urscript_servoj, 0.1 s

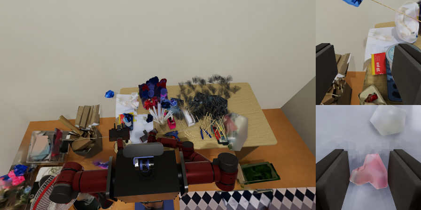R joints 145 -118 -2 38 42 -57 -133, 428 24 21, 35 21 -91, 51 -86 -1, 32. L joints -70 -110 143 -104 89 61 -49, 463 234 195, 94 17 -30, 12 -97 -19, 48. Camera -184 -43 1391, 57 -4 -82, -7 -100 -1
servoj([2.5387, -2.0623, -0.0425, 0.6598, 0.7270, -1.0029, -2.3248]) # right
rq_move(151) # right
servoj([-1.2264, -1.9251, 2.4913, -1.8073, 1.5468, 1.0680, -0.8605]) # left
rq_move(98) # left

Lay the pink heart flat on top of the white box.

rq_move(168) # right
rq_move(101) # left
